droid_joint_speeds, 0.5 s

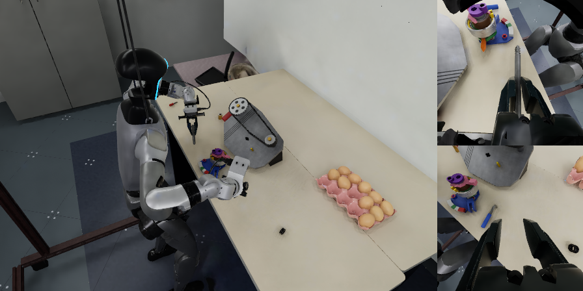R joints 25 -77 -34 -21 58 33 40, 241 -234 108, 56 52 -64, 67 -74 -2, 35. L joints -37 76 -42 -4 -31 -11 -67, 201 136 50, -17 -71 -69, -96 26 -4, 11. Camera -68 -805 863, 28 68 -67, 93 -38 0

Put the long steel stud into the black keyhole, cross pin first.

[0.00, 0.00, 0.00, 0.00, 0.00, 0.00, 0.00, 0.56, -0.61, -0.67, 0.03, 0.28, -0.10, 0.10, -0.13, 1.00]
